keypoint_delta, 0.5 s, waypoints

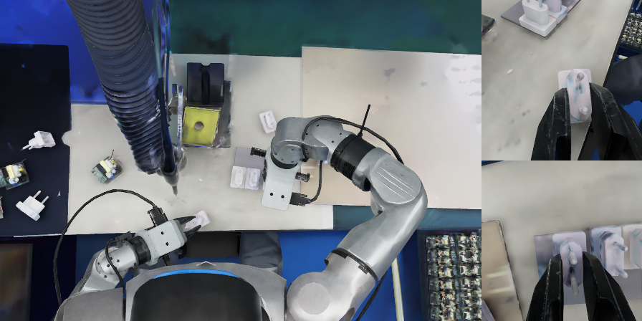R 124 817 48, -6 94 -33, -98 1 22, 13. L -28 821 -37, 78 50 37, 43 -1 -90, 13. Camera 857, 8 99 10, 100 -8 0

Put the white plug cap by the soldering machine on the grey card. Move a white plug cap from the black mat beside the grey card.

R496510500496500501504500499 L508512504498500504502500496
